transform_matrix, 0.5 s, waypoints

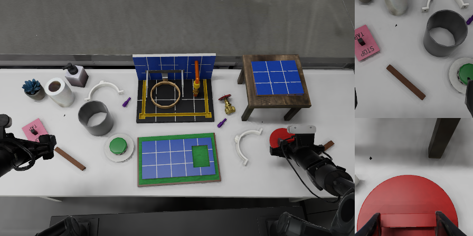R 272 -367 60, 67 -3 -74, 0 -100 4, 44. L 208 356 277, 57 7 -82, 11 -99 0, 96. Camera 3 5 849, 42 -1 -91, -2 -100 0
right matrix: 0.740 -0.001 0.673 0.272 0.028 -0.999 -0.031 -0.367 0.672 0.042 -0.739 0.060; gripper: 0.044
left matrix: 0.811 0.115 0.573 0.208 0.093 -0.993 0.068 0.356 0.577 -0.002 -0.817 0.277; gripper: 0.096

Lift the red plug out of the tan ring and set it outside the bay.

right matrix: 0.765 -0.033 0.643 0.266 -0.029 -0.999 -0.016 -0.364 0.643 -0.006 -0.765 0.045; gripper: 0.000
